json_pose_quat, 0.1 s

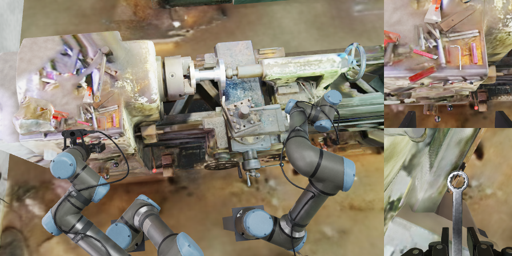R 508 -693 -258, -4 8 -100, -88 -48 0, 24. L 366 365 177, 47 0 -88, -1 -100 -1, 88. Camera 24 -16 1410, 29 -3 -96, -10 -100 0
{"right": {"position": [0.508, -0.693, -0.258], "rotation": [0.022, -0.859, 0.510, 0.037], "gripper": 0.024}, "left": {"position": [0.366, 0.365, 0.177], "rotation": [0.003, -0.971, 0.006, -0.241], "gripper": 0.088}}

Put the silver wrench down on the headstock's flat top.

{"right": {"position": [0.507, -0.691, -0.268], "rotation": [0.022, -0.859, 0.510, 0.039]}}
